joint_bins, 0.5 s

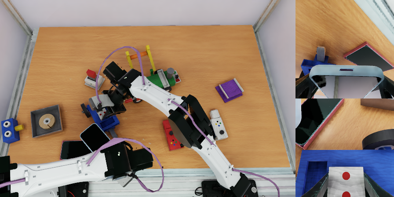R joints 46 145 124 -51 -44 -66, 286 170 56, -37 63 -68, 86 50 0, 36. L joints -75 86 60 -74 -21 60, 114 125 108, 31 26 -92, -68 73 -2, 75. Camera 0 -3 863, 40 -1 -92, -1 -100 1

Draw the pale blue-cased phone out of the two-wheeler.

127 129 126 136 130 137 68 175 98 113 120 123 141 177
